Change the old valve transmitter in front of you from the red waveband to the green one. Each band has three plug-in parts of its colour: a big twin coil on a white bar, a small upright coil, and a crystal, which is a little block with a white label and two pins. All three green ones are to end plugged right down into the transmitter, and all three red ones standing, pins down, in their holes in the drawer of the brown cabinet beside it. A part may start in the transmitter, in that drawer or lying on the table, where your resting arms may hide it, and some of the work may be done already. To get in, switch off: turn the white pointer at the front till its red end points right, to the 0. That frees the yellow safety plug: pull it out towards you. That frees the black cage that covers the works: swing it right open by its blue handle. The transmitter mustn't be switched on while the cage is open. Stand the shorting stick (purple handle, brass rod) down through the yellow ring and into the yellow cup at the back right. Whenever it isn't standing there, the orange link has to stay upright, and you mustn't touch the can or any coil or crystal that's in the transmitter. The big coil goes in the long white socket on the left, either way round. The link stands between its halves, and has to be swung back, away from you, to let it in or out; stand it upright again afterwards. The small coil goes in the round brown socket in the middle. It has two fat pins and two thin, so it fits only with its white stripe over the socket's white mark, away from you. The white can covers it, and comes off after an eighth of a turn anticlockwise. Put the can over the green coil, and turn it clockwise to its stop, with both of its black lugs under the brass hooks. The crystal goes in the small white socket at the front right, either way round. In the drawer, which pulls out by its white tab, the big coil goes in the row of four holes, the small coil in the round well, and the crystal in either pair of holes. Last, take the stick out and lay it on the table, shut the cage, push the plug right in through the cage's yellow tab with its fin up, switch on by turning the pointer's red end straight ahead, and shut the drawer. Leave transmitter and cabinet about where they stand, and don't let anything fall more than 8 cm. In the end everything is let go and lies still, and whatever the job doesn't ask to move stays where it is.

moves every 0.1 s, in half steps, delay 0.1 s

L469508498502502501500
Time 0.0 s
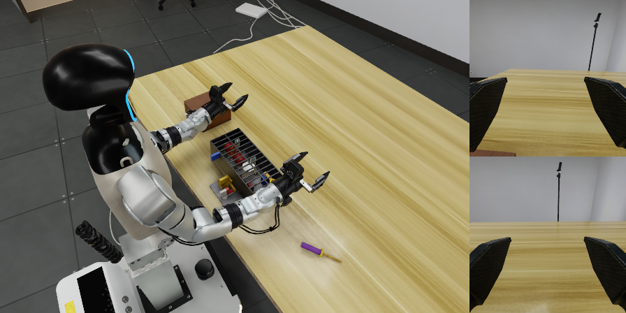C549 R558659382580483558559501419078e482660334 L505657458574477563565499424078e435663400

L438516495503506499500
L400520491504508499500
L378516492505510498500
L369528493502510501500
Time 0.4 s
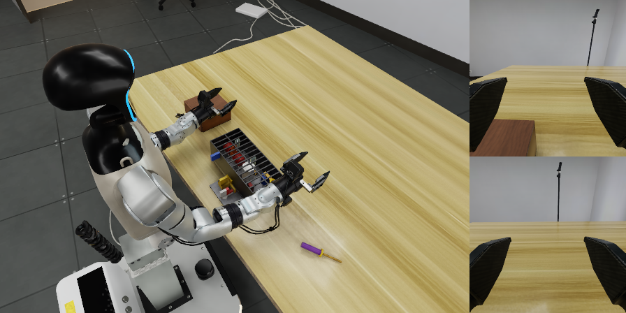C549 R558659382580483558559501419078e482660334 L490664457577480560562501421078e426665397

L372536496497508503500
L372546498493506508479
L368552501494504513479
L380564503488502515469
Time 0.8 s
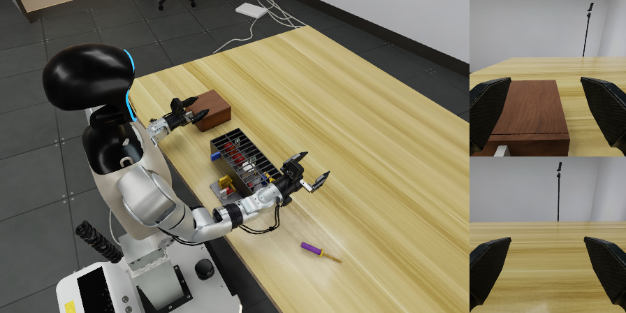C549 R558659382580483558559501419078e482660334 L469672455582486556556502417059e412664394

L391576502485500518479
L417570501484496516484
L434560502487494514494
L459536503493496508500
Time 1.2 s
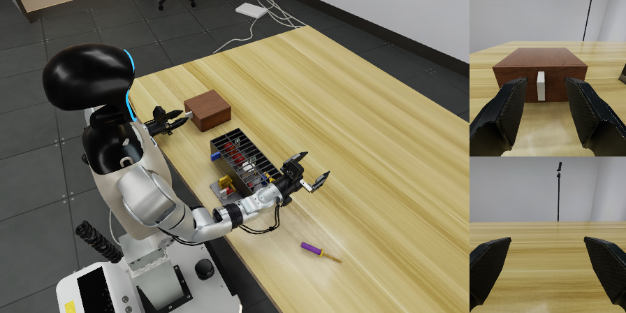C549 R558659382580483558559501419078e482660334 L455684454583498556556499417035e407662393

L473520503496496505500
L483504507
L485500506
L485500506
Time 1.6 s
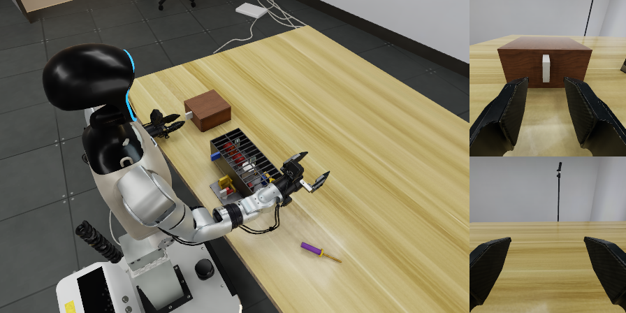C549 R558659382580483558559501419078e482660334 L454686454583500556556499417035e407662393

L485500506
L485502506
L485502506
L485502506
L485502506
L485502506
L485502506
L488502504
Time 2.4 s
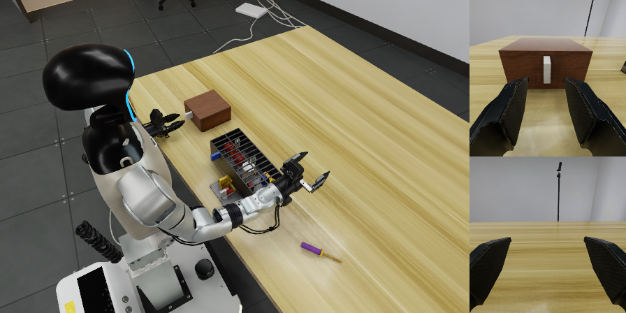C549 R558659382580483558559501419078e482660334 L453685454583499556556499417035e407662393

L493502502
L496502501
hold
hold
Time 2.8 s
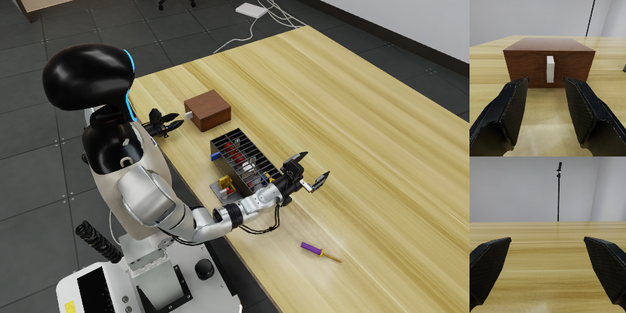C549 R558659382580483558559501419078e482660334 L453685455582500557557499418035e407662393

hold
L513500505500500500492
L523502506500502500492
L526504505499502502490
L526504505501504503493
L521504505
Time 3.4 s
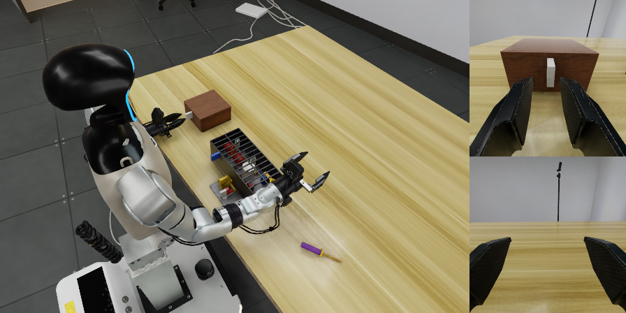C549 R558659382580483558559501419078e482660334 L455686456582500557557498418023e408662395

L521502507
L519502507
L519502507
L519502507
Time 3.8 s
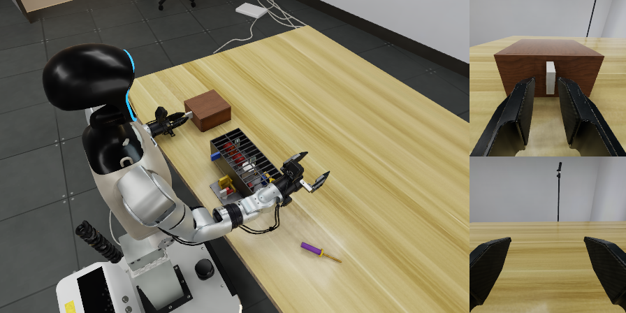C549 R558659382580483558559501419078e482660334 L458686458582499557557499418022e410662396

L516504503
L511502499499502502492
L509502499499502502492
L508500496499502502488
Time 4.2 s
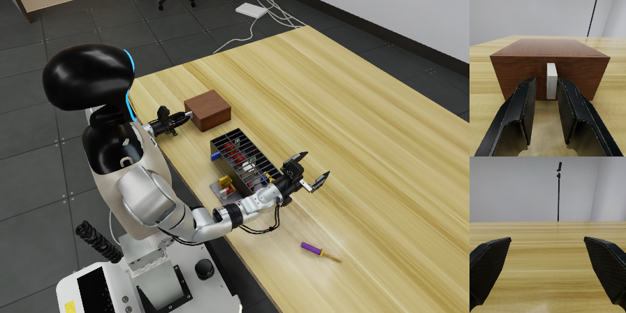C549 R558659382580483558559501419078e482660334 L459686458582500557557498418015e411663397

L505500498501502503490
L504500501502500501492
L504500501502500501494
L502500501500500500495
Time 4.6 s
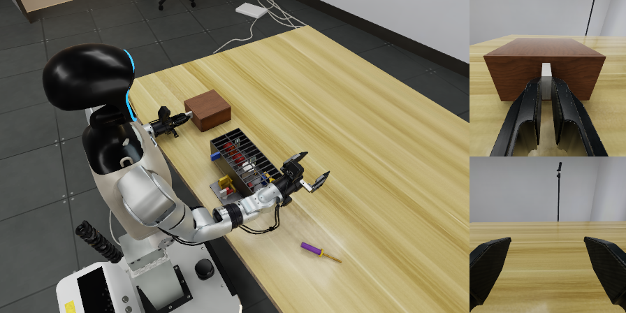C549 R558659382580483558559501419078e482660334 L460686458583500556556499417008e411662397

L502500501500500500495
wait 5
L495500496
L487500494
L470500481
L459498471
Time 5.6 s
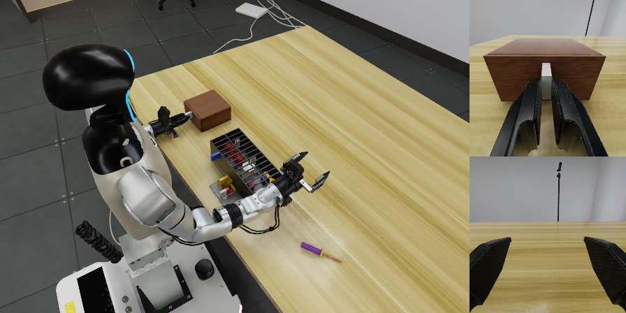C549 R558659382580483558559501419078e482660334 L458686457583500556556499417008e409662396

L450496466
L450496466
L450496466
L450496466
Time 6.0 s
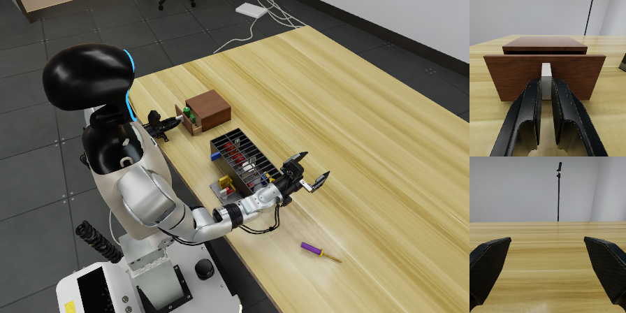C549 R558659382580483558559501419078e482660334 L450686451583500556556500417008e405661391

L465496477
L469496479
L469498479
L465498477
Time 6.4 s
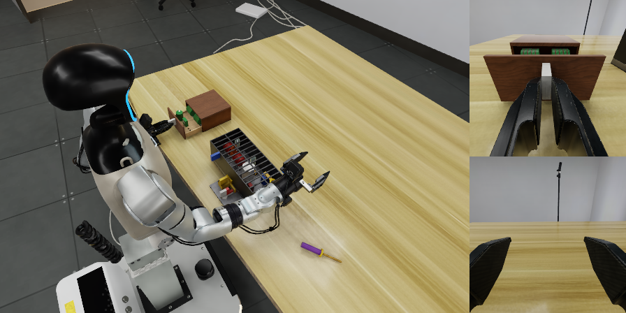C549 R558659382580483558559501419078e482660334 L444686447583500556556499417008e402660388

L477498486
L479498486
L479498486
L477498486
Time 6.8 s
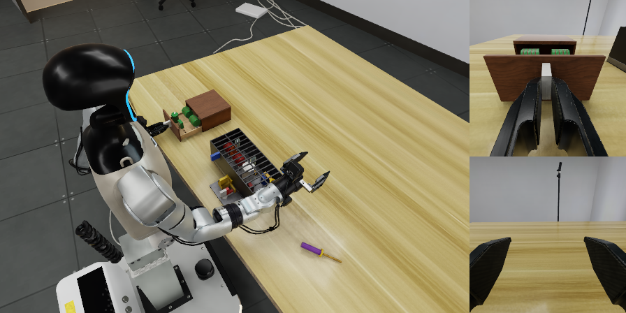C549 R558659382580483558559501419078e482660334 L441686445583500556556499417008e401660386

L479498486
L486498491
L486498491
L484498490
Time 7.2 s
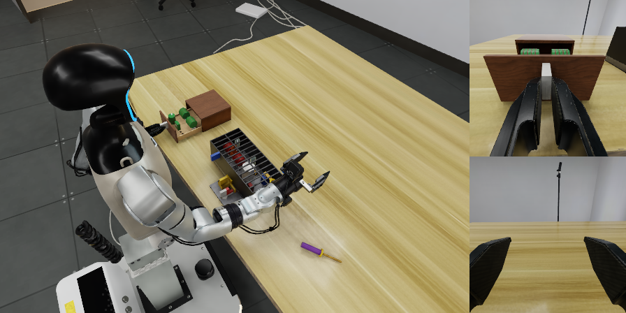C549 R558659382580483558559501419078e482660334 L439686444583500556556499417008e400659385

L483498488
L486498491
L491498495
L493498495
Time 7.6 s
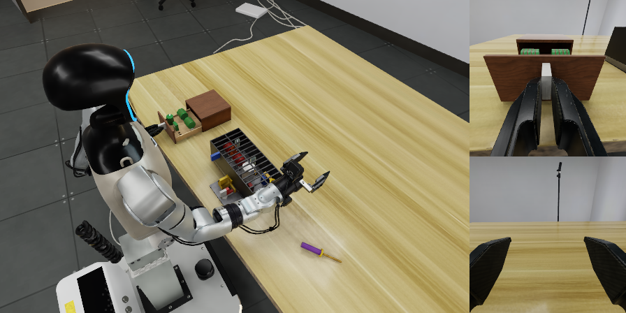C549 R558659382580483558559501419078e482660334 L438686443583500556556499417008e400659384

L495498496
L495498496
L495498496
L495498496
L495498496
L495498496
L495498496
L494498498
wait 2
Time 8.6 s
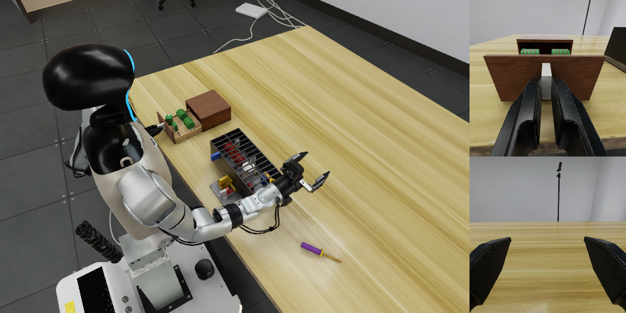C549 R558659382580483558559501419078e482660334 L437686443583500556556499417008e400659384

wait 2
L500498500500498500517
L500498500500498500517
L503500499499500502514
L503504499
